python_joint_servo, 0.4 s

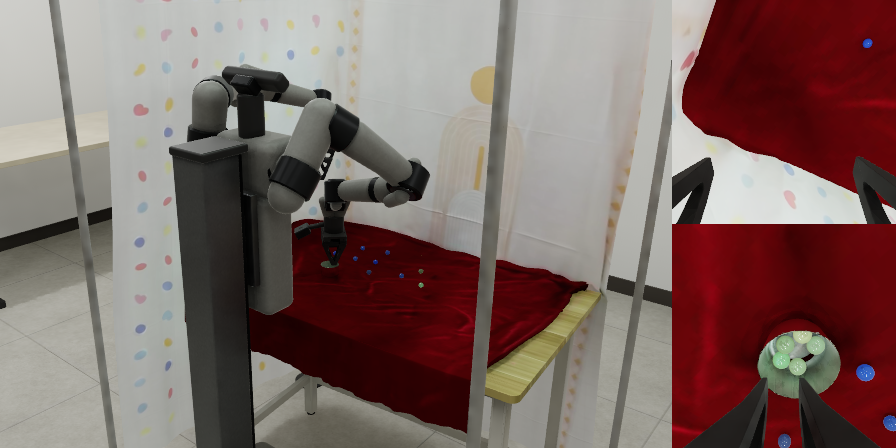R joints -53 22 -85 -108 -31 37 -72, 334 54 49, -1 1 -100, 72 70 0, 19. L joints -87 31 -85 -58 32 49 -63, 532 258 228, 1 1 -100, -82 -57 -1, 89. Camera -1074 -1114 825, 73 60 -34, 64 -77 0
right.servo_j([-0.920, 0.377, -1.478, -1.877, -0.544, 0.646, -1.256])
right.gripper.move(0.019)
left.servo_j([-1.520, 0.538, -1.477, -1.018, 0.553, 0.852, -1.106])
left.gripper.move(0.089)

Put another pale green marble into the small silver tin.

right.servo_j([-0.949, 0.545, -1.320, -1.743, -0.499, 0.302, -1.245])
right.gripper.move(0.027)
